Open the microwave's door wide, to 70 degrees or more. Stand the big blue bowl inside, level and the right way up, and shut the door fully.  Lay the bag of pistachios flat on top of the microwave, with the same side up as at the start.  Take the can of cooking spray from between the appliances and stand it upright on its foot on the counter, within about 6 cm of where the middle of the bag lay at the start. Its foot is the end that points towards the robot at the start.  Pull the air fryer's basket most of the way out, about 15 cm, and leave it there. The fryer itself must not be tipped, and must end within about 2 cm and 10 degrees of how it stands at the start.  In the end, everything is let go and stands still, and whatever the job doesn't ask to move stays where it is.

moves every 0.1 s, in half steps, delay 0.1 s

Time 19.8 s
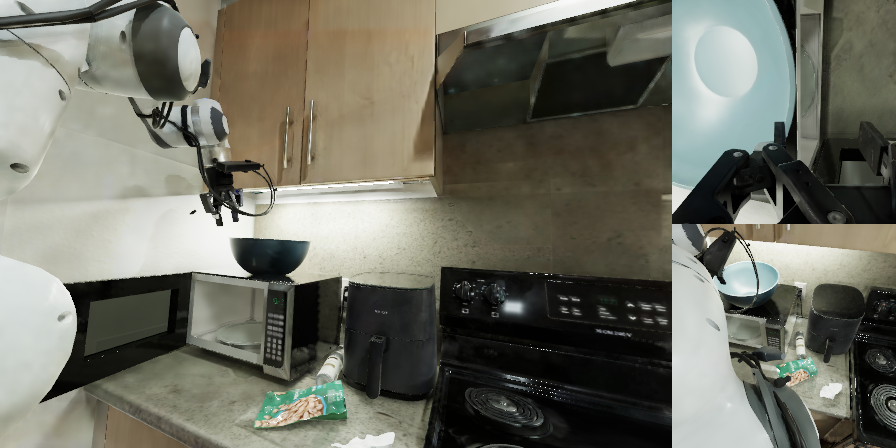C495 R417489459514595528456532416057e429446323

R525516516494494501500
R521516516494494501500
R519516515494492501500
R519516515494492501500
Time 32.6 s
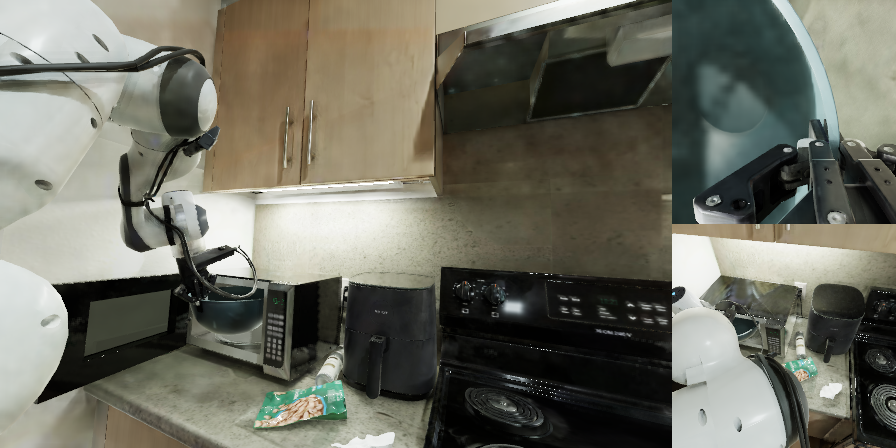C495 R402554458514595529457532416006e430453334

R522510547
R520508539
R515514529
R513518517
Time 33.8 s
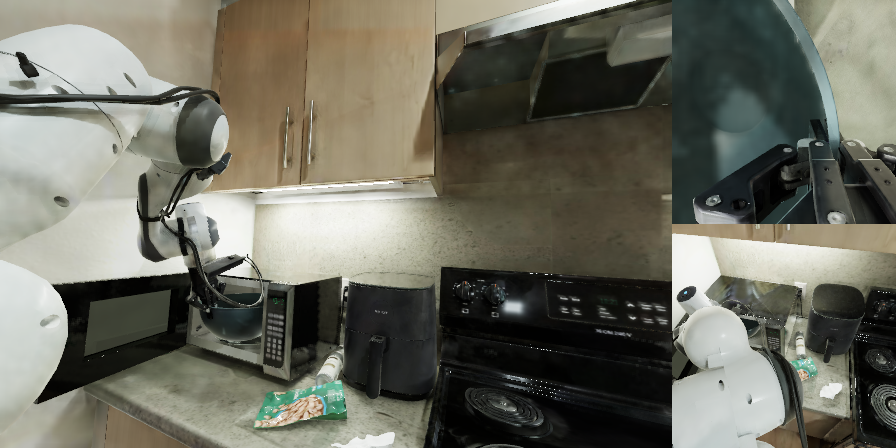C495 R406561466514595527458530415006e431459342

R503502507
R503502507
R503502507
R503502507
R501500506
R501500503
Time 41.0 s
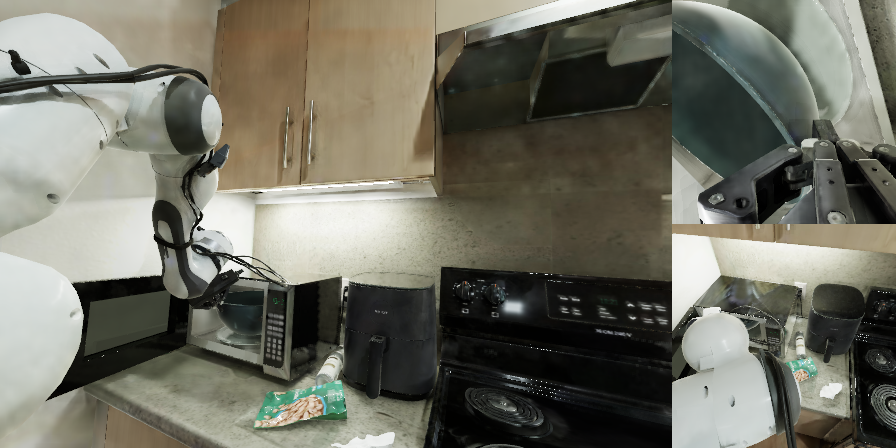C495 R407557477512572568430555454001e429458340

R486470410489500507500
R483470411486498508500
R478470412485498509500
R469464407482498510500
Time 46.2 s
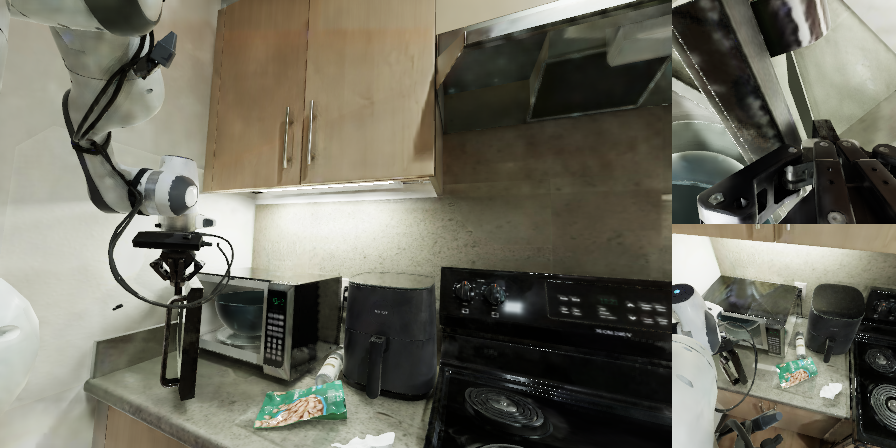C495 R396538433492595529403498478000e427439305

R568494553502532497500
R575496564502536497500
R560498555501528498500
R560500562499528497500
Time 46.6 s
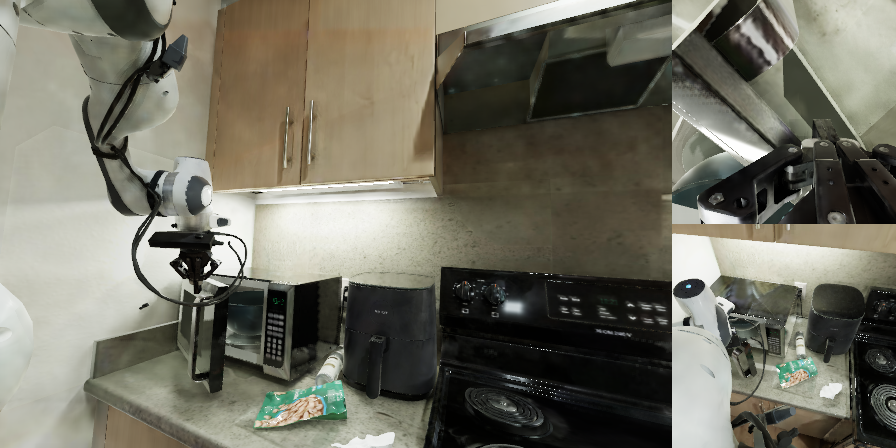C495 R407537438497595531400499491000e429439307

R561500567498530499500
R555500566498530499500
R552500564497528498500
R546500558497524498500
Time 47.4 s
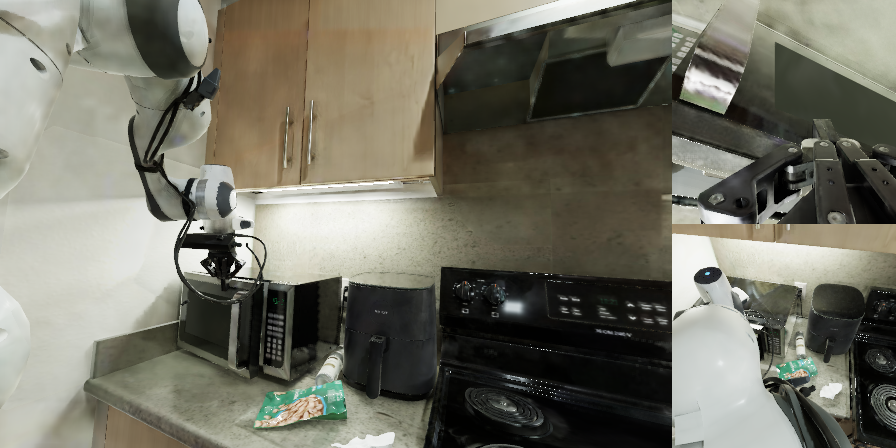C495 R421537452502595532401498511000e434443318

R521500527496514495500
R519502526496512495500
R517502525496512495500
R519502526498512496500
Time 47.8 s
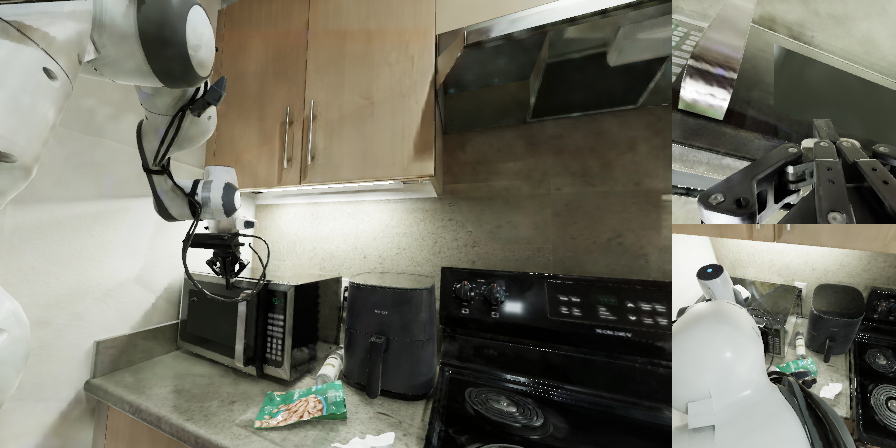C495 R423537454503595532401498514000e435444320

R519502526498512496500
R522502526498512496500
R518502521496512495500
R514504516496510495500
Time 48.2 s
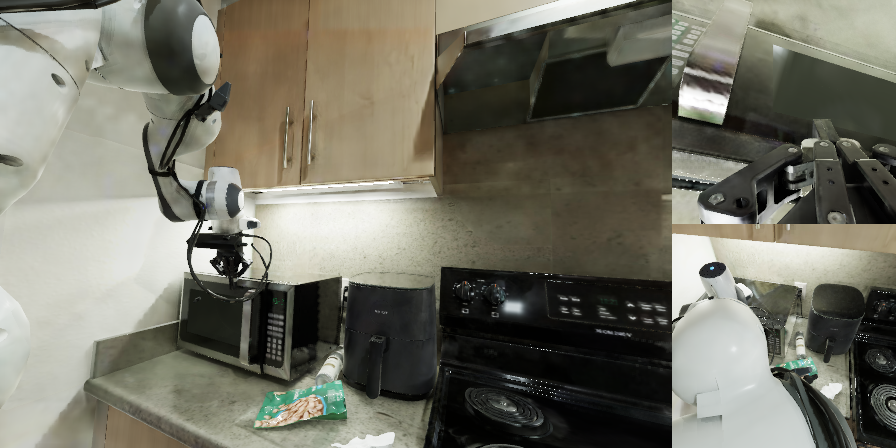C495 R424536457503595532401497516000e436445322

R509504513496510495500
R508504510497508493500
R508504510497508493500
R506502509497508493500
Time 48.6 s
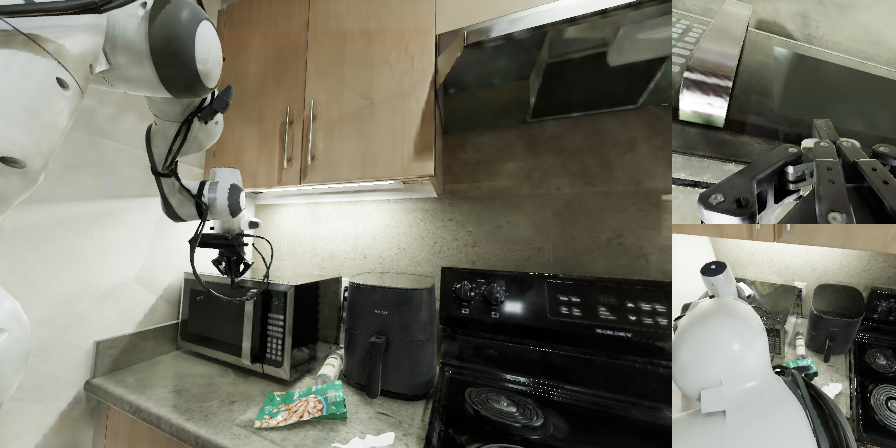C495 R425537458504595531402498518000e436446323

R505502508498506496500
R503502507
R502502504
R504500505
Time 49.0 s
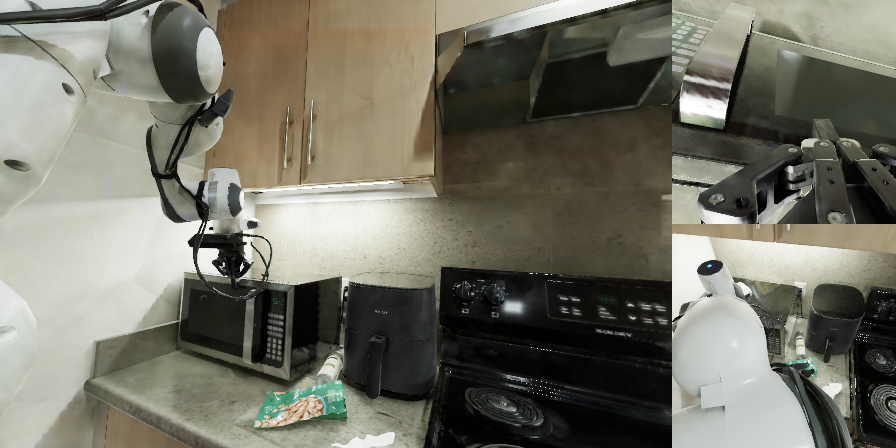C495 R425537458506595530402500520000e436446324

R505500503
R505500503
R505500503
R505500503
R505500503
R505500503
R505500503
R505500503
R504498474
R505496444
R506496442
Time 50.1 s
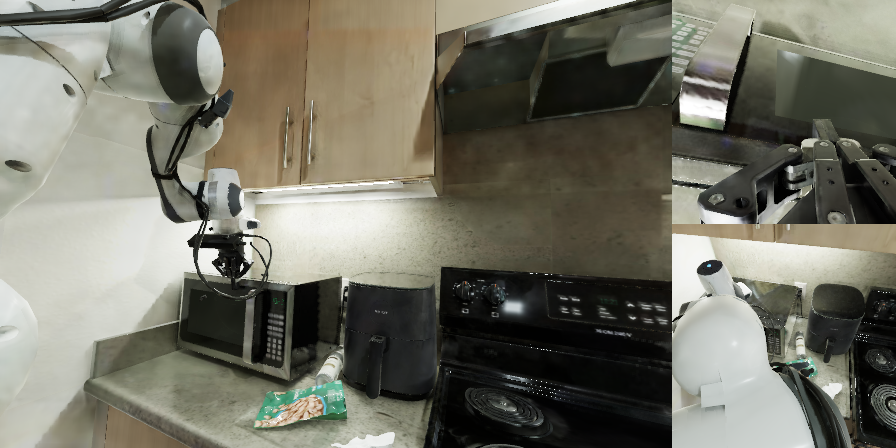C495 R426537458507595529402500521000e436446324

R511496415503494499500
R511498393501486498500
R511500374501480498500
R506498390501484498500
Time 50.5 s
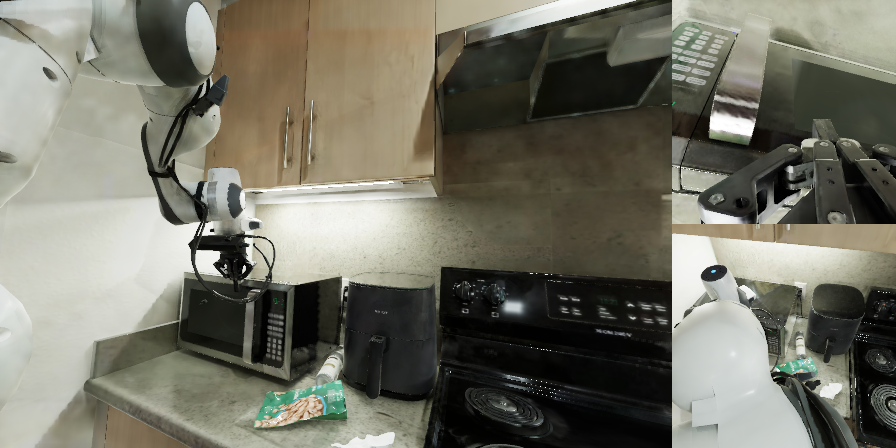C495 R429538452507595531402502518000e435444319

R520506394502474497500
R533514400504462493500
R528516416503468495500
R538518415503464492500
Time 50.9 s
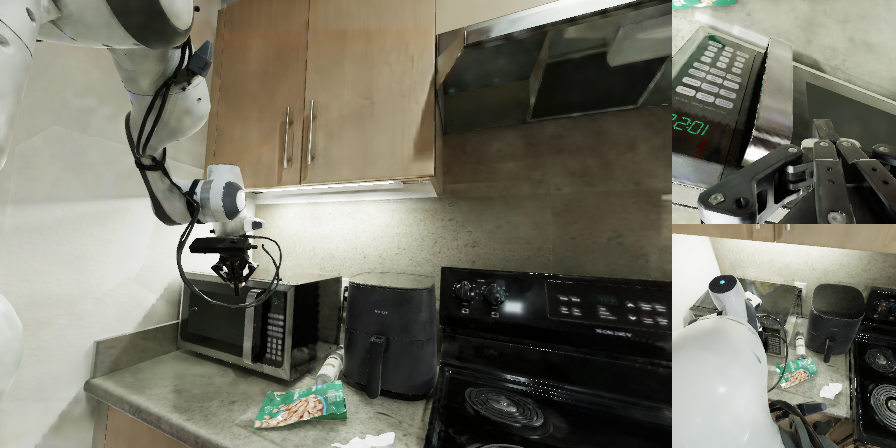C495 R434539443506594533400504505000e433440310

R540520411503458492500
R547522407505450492500
R554524404506446490500
R556524401508446488500
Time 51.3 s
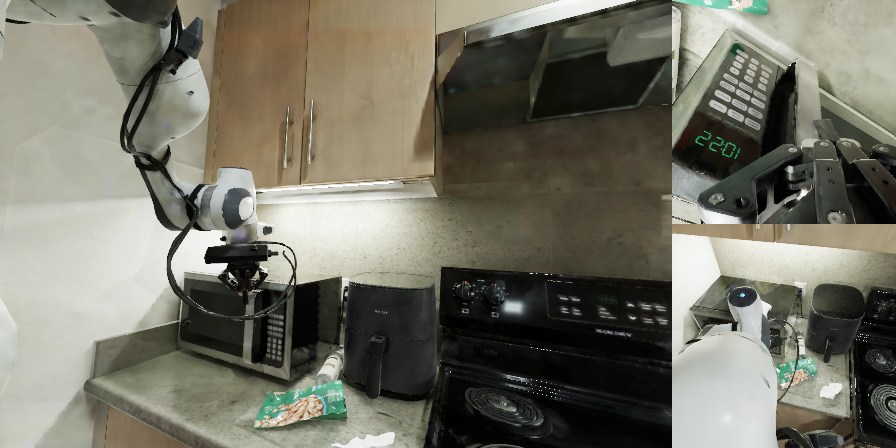C495 R443543435502594535402509483000e432438304

R553522401509444486500
R529512421506460490500
R526516429505460492500
R527522432505456492500
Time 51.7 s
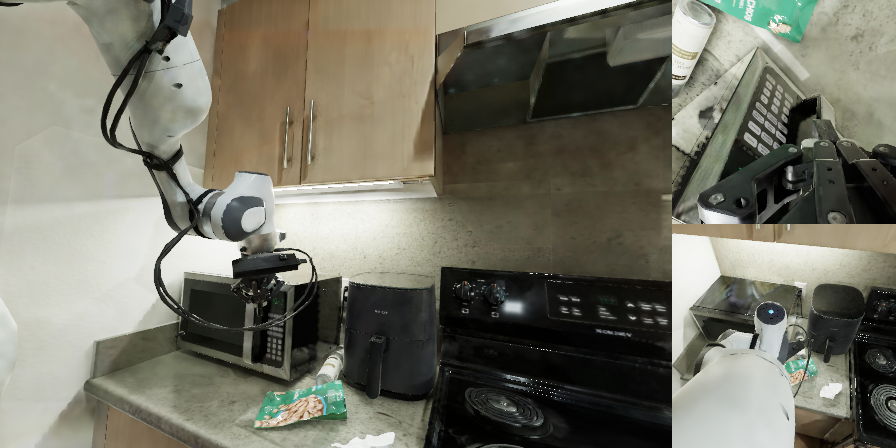C495 R454547425499593538409516460000e432437299

R517518444506466494500
R525530461506470494500
R527542479506470494500
R534556491506468494500
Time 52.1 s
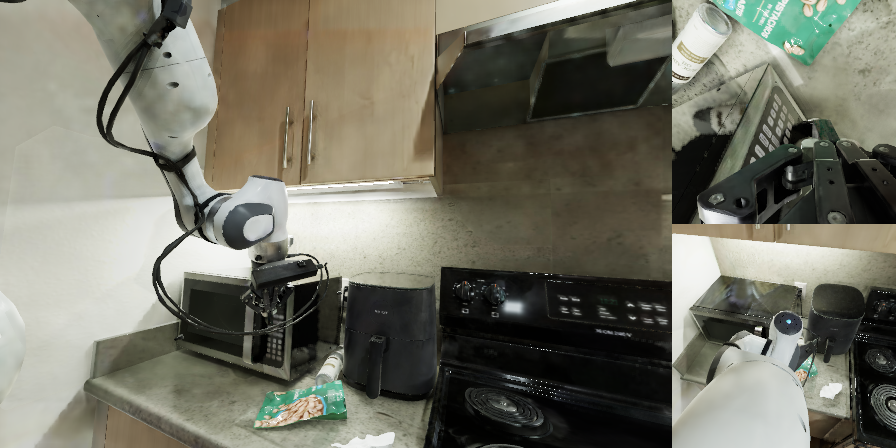C495 R462551420497592539418520446000e434437298

R522548495503476495500
R521556511502482497500
R520556529504484498500
R524562541504482498500
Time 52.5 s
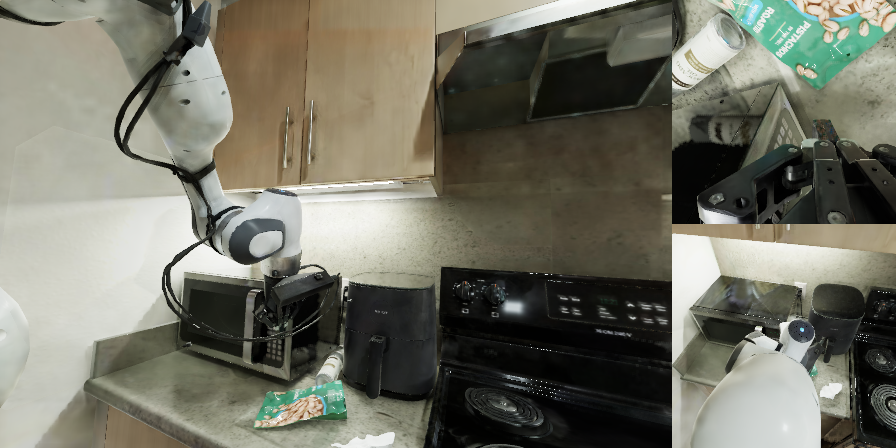C495 R469558420496592539426524437000e437438304

R519554538504486498500
R524560541504486498500
R525558542504486498500
R526556540503488499500
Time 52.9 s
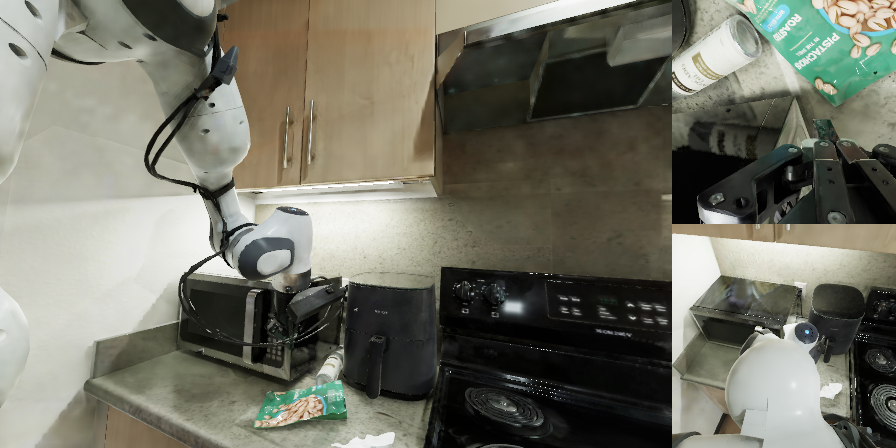C495 R474567425496592539432526432000e441442314

R525550535503490499500
R513536527503492499500
R506528525504494500500
R499522521503494502500
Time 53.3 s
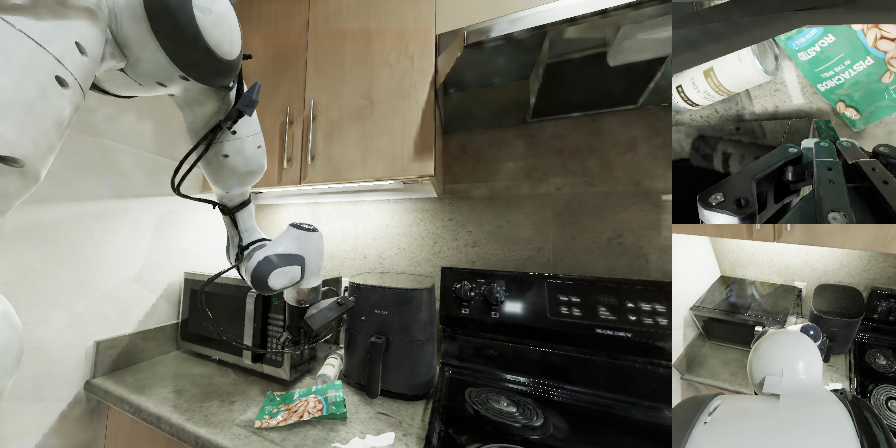C495 R480574429496592539436527429000e445446322

R497518519503494502500
R495516516503494502500
R494514513505496503500
R492514512505496503500
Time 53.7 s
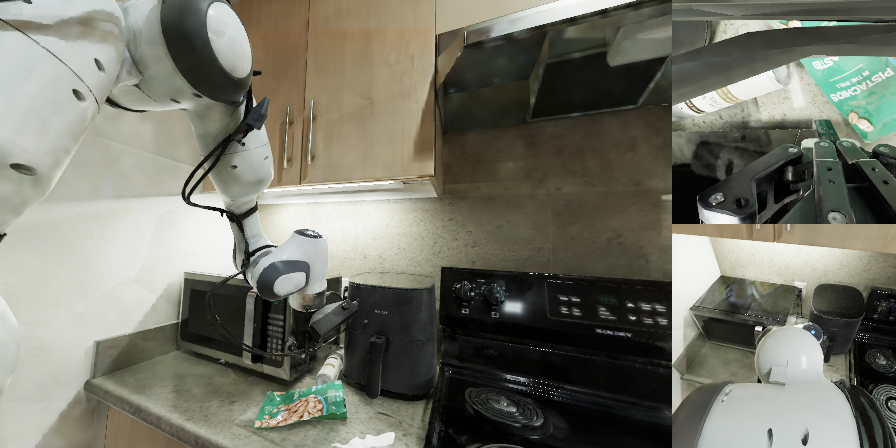C495 R483577432496592539438528427000e447449326

R491512511505496503500
R491512511502496504500
R487508509
R484504506
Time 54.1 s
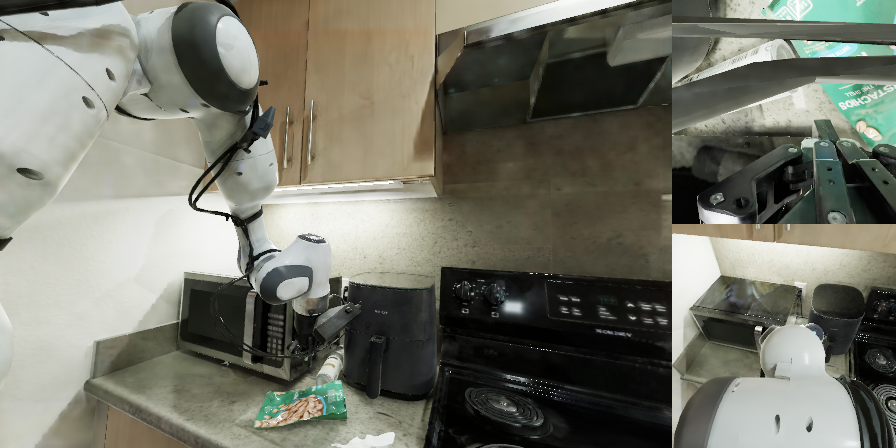C495 R484579433496592539439529426000e448450328

R482502503
R481500500
R481498497
R482498498
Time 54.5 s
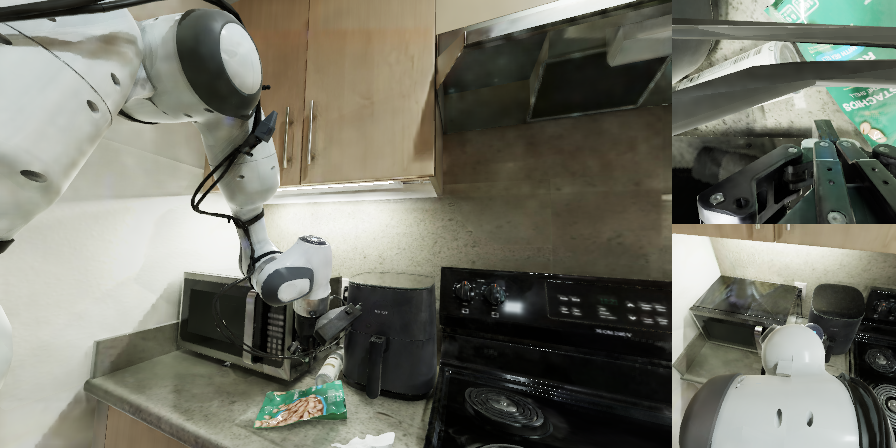C495 R484580434496592539439529426000e449451329

R486498496
R492498495
R495498492
R497498493
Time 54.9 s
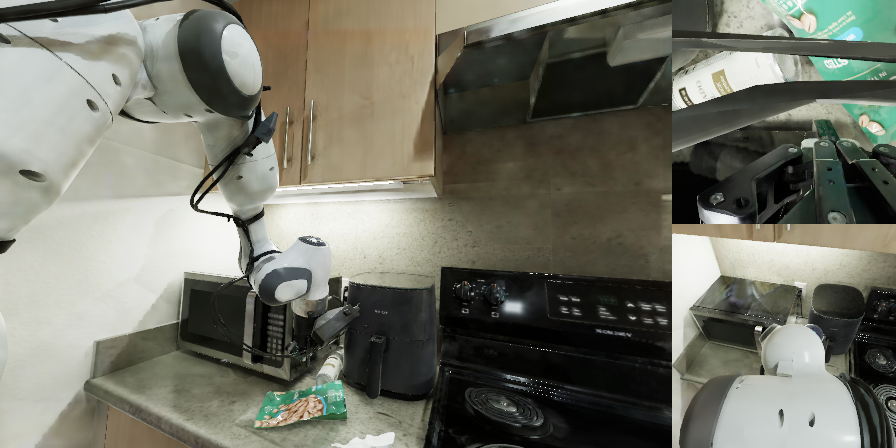C495 R483580435494591540439529426000e449451329

R497498493
R497496493
R498496496
R498494496
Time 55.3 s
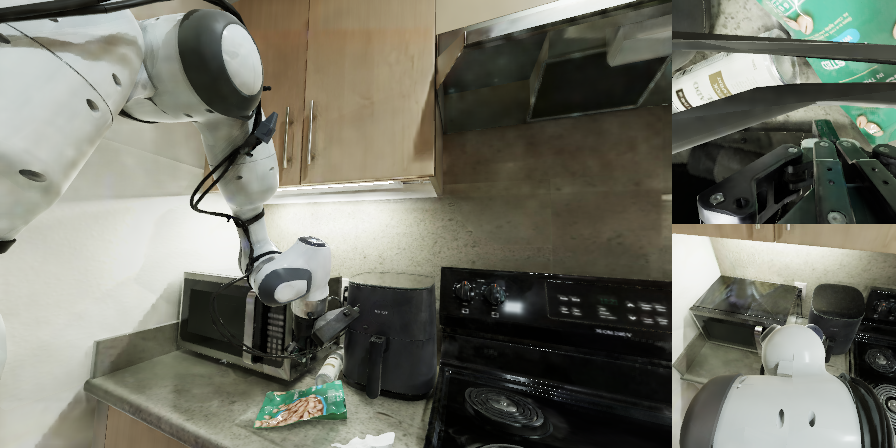C495 R483581434494592540439528426000e449451329

R498494496
R499494497
R499496497
hold
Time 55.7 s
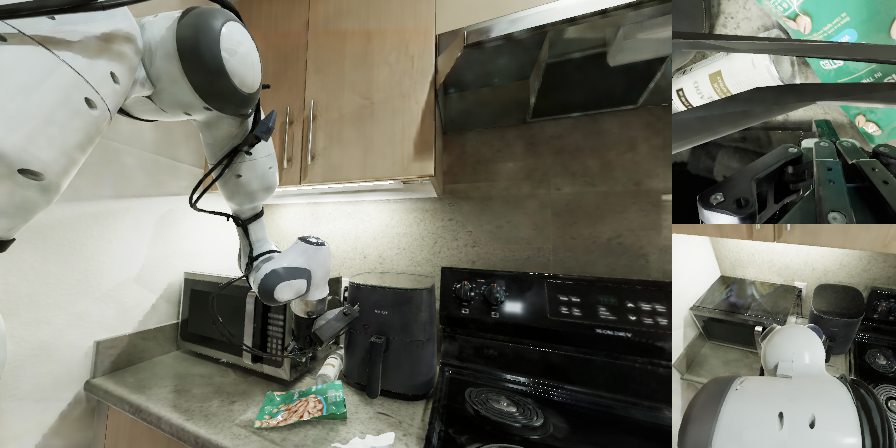C495 R483580434494592540439528426000e449451328

hold
hold
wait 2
R498522518503510499500
R498544537504520500500
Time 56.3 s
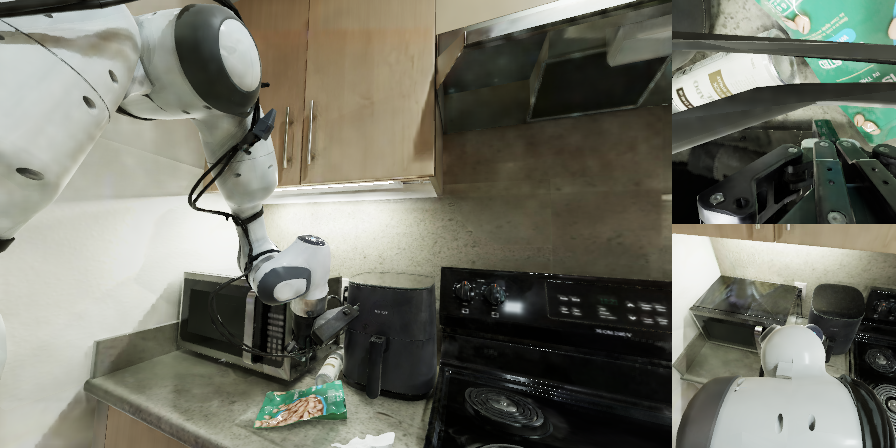C495 R482580434494592540439528426000e449451328

R499568547507524500500
R500588552507526500500
R503596547506520499500
R509596539503514499500
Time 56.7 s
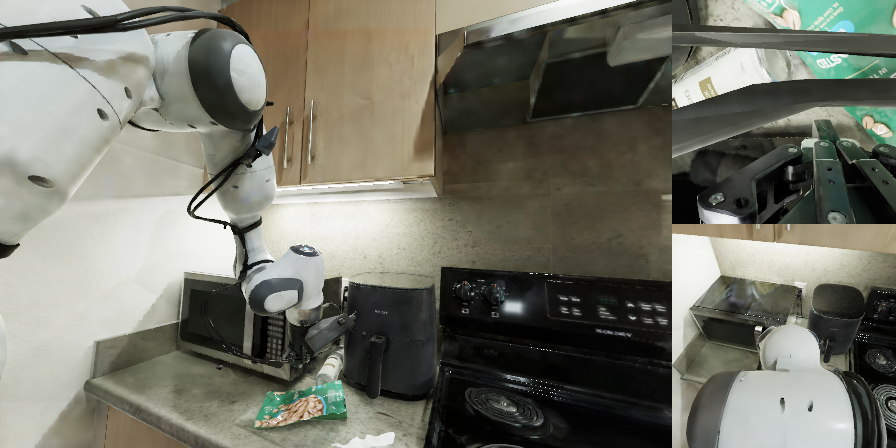C495 R481586436497591542433530432000e450454332

R513574520503510499500
R517550504503508499500
R525528490504506498500
R532516480504506498500
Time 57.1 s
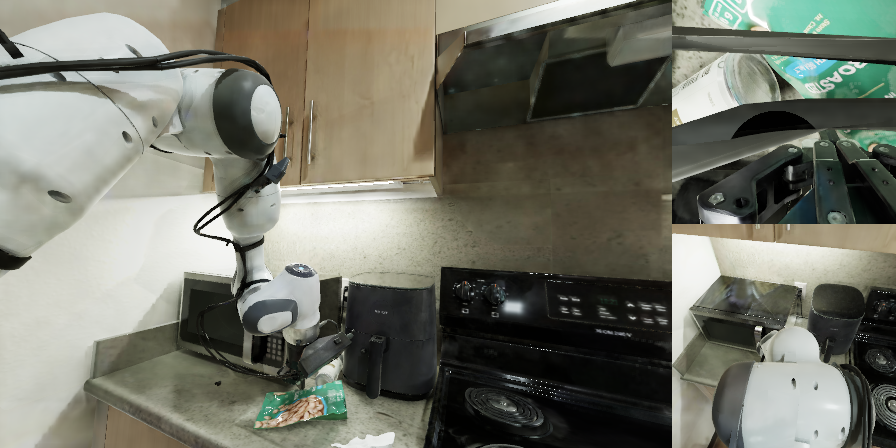C495 R481596437499590543430530435000e454460337

R550512473502508497500
R565514468501510498500
R577512468499512497500
R581510469499512497500
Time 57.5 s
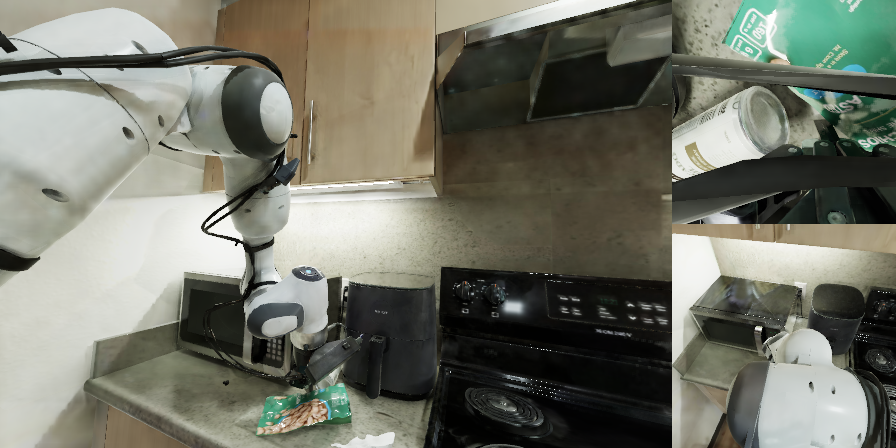C495 R486596434500590544428530438000e458460336

R579510469499512497500
R578510471501512498500
R559510459494506501500
R538510448489502502500
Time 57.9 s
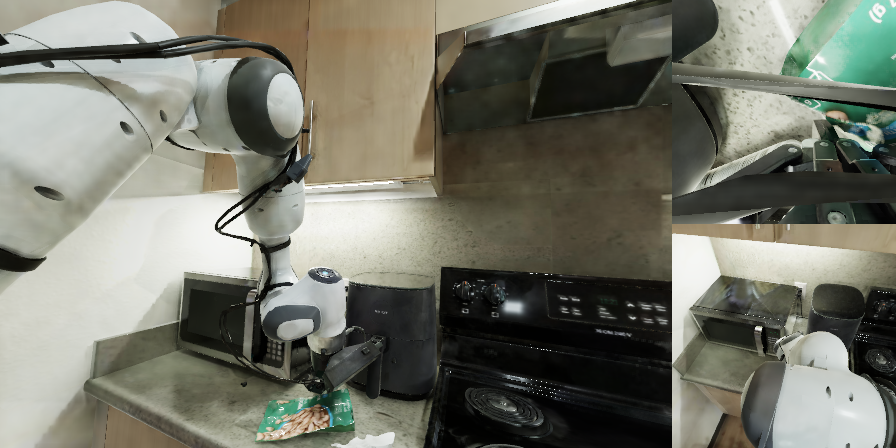C495 R500596428504590543423531444000e462459333

R501510439483494504500
R472506432478488505500
R449504439476484504500
R439500447479484503500
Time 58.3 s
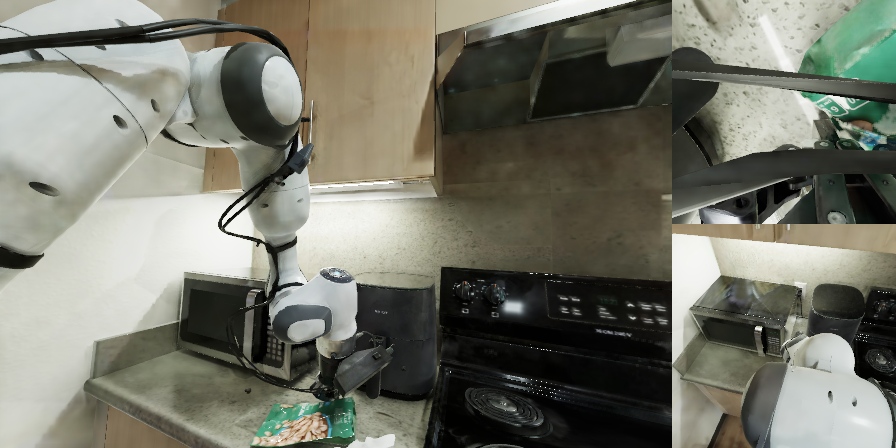C495 R503598421502592539424526441000e462458331

R440500457482486503500
R457500468486490500500
R468500472488492500500
R475498477490494501500
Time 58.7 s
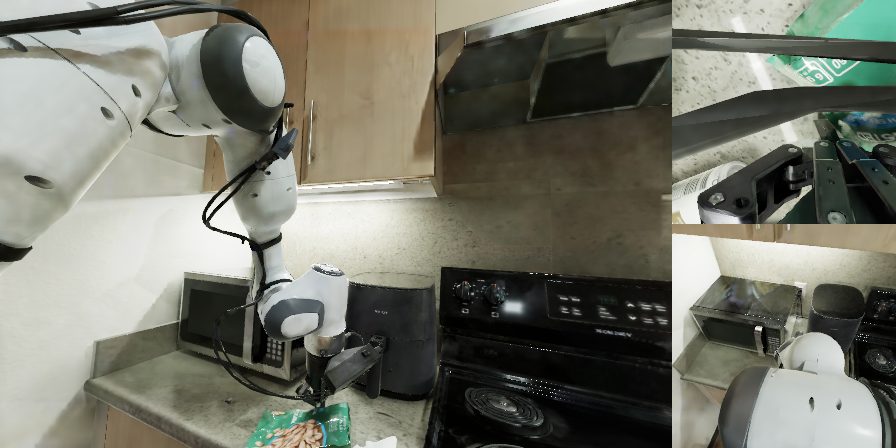C495 R494598415497595531429520432000e456454330

R476498478490494501500
R480498480490496501500
R480498483491496499500
R479498484491496499500
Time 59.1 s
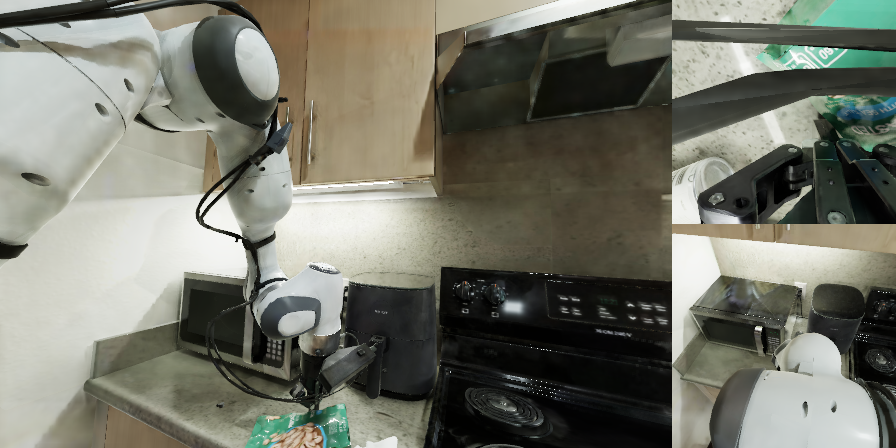C495 R491598413496596528431518430000e455453329

R479498484491496499500
R483498487493496500500
R490498489493498500500
R495498492
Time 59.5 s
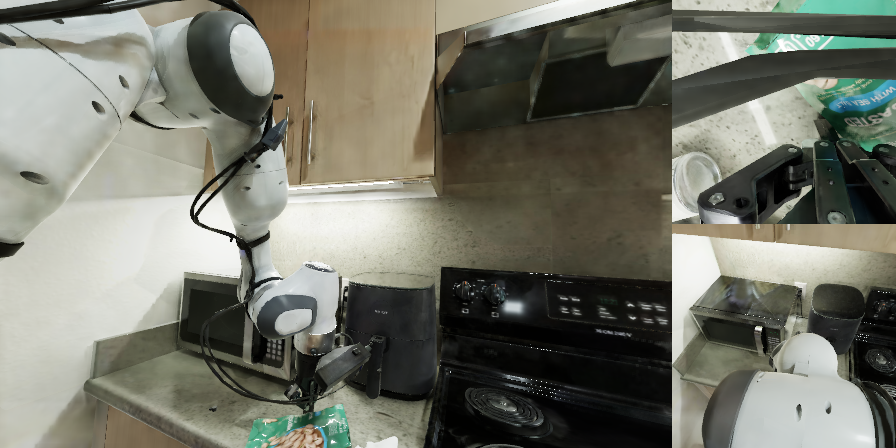C495 R488598411495596526433516428000e453452329

R499498494
R500498496
R499498497
hold
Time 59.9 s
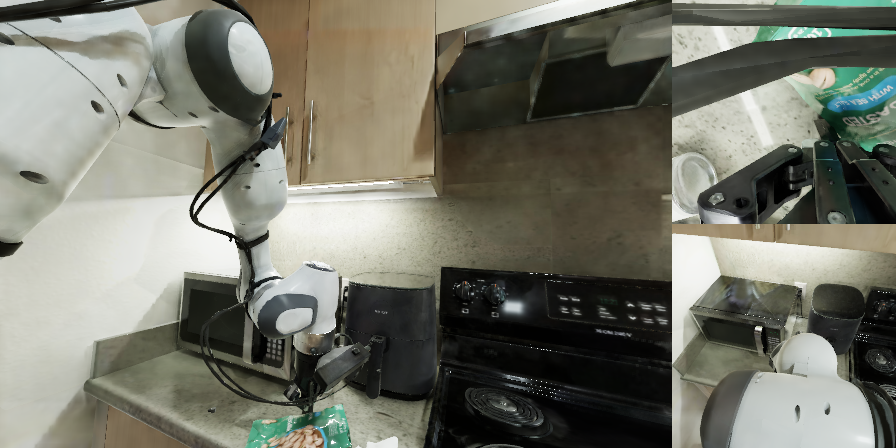C495 R488598411495597524433515427000e453452329

hold
hold
hold
hold
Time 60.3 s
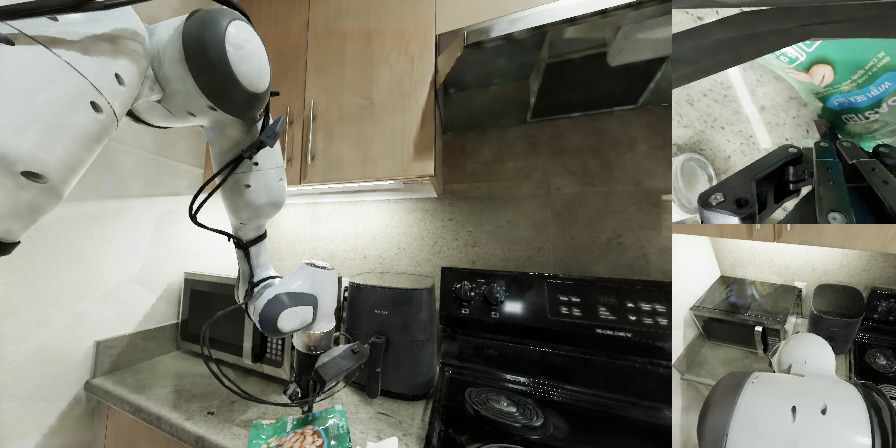C495 R488598410495597523433514427000e452452329

hold
R500500488
R499500476
R498500477
R501498484
R510472504497494498500
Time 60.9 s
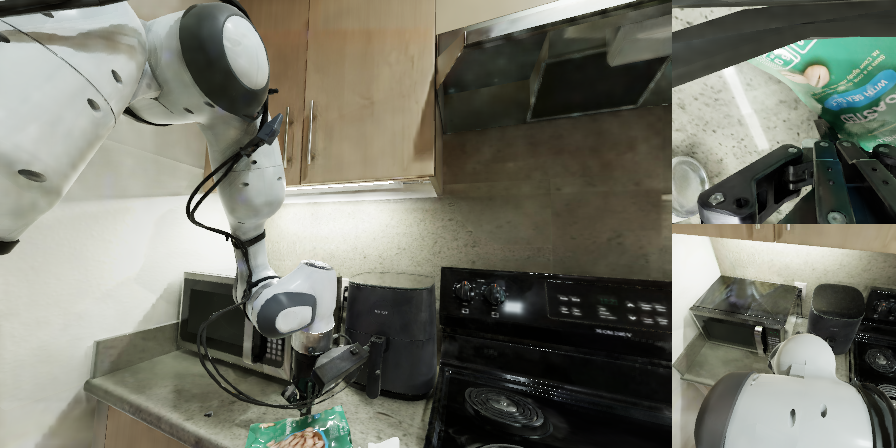C495 R487598409495597522433513427000e452451328

R518444521489488495500
R515402514481492493500
R506370506477500492500
R492362469479506492514
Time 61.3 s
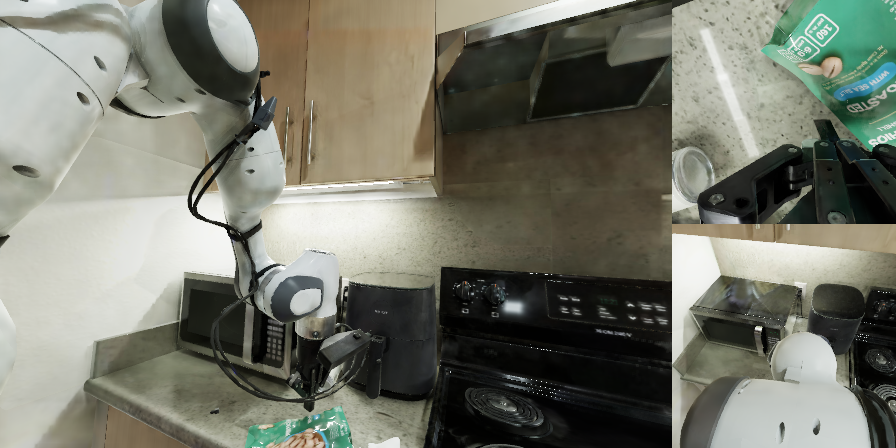C495 R489590408497599514437509423000e448448324

R481366436482510491508
R470400417491518485511
R460430410498524477500
R459462431503520481506
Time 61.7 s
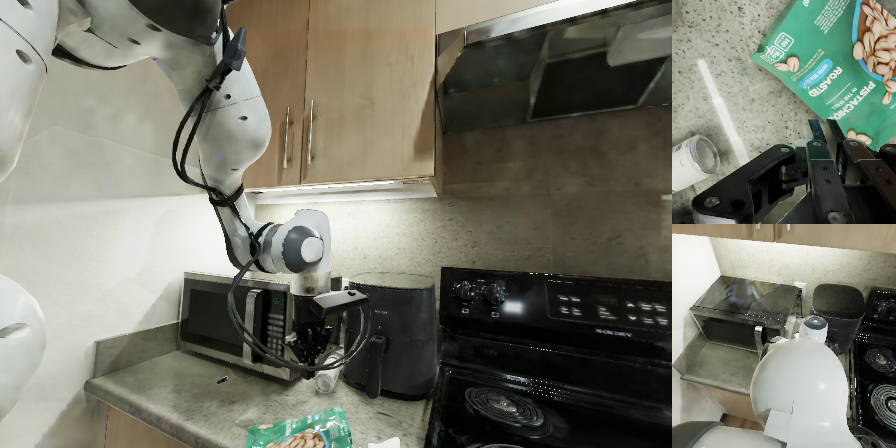C495 R488572400504600504432506427011e442441310

R452484446508524477505
R452494460513528473500
R450500466517530466508
R444500469520532465500
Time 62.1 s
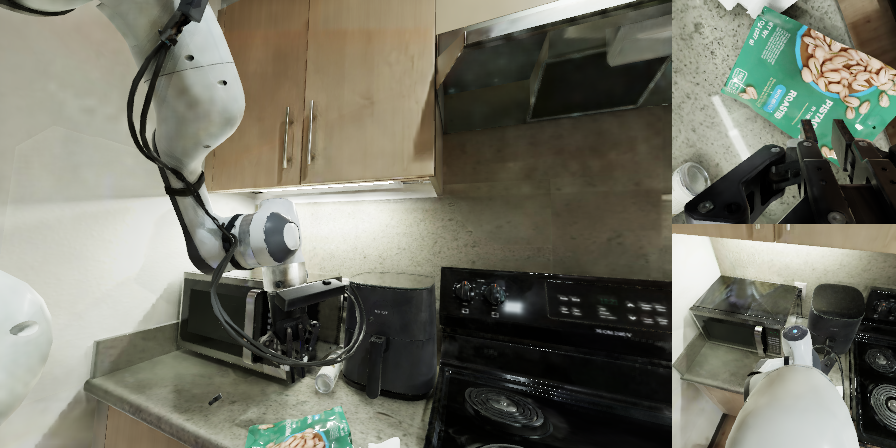C495 R483569390516599501425514436019e438437299

R444498469521532463507
R448496470521534463500
R452496467521534463507
R456494465518536464500
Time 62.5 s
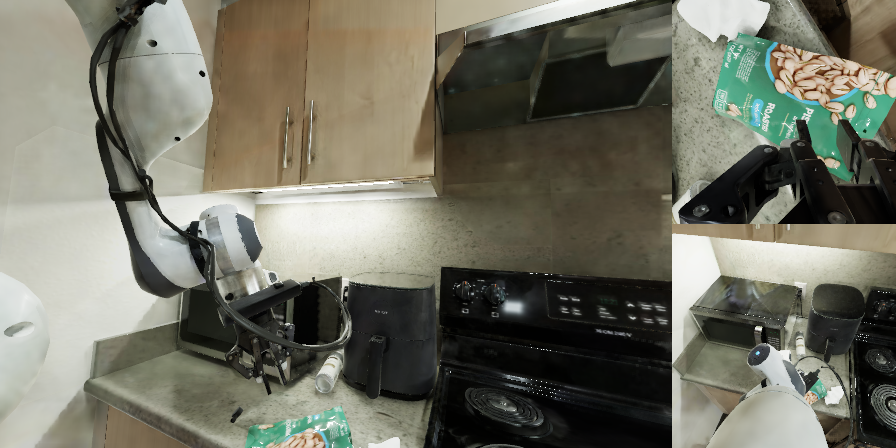C495 R474570383539592503419536453027e434436292

R457494463516536463507
R457492463515534462500
R456498465515532462508
R454504468515530462500
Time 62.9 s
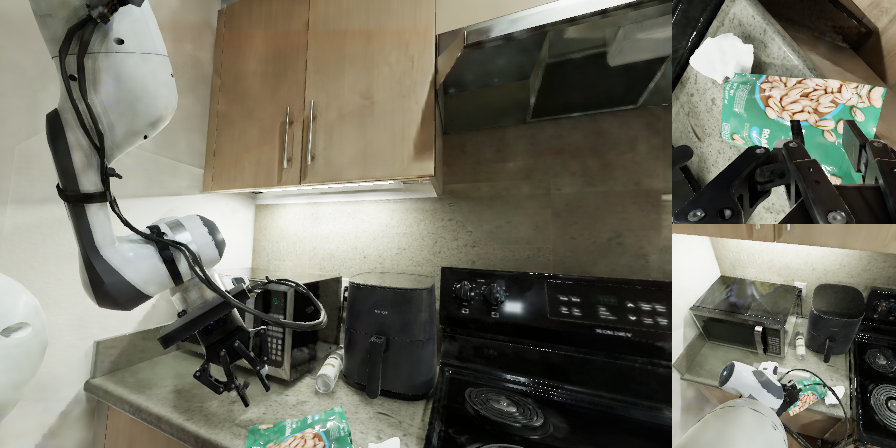C495 R468570376556583500421553470035e430436289

R456520477515524457506
R457540482513520456500
R462568493512512455500
R466590502509506456500
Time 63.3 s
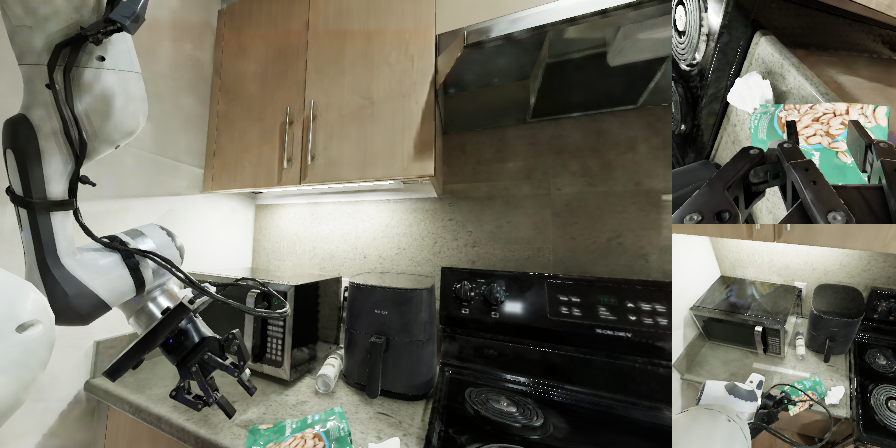C495 R465570368577564496436576489041e427437295

R469608511509502456500
R469616516505502458500
R468602517501502472500
R467600515500502478500
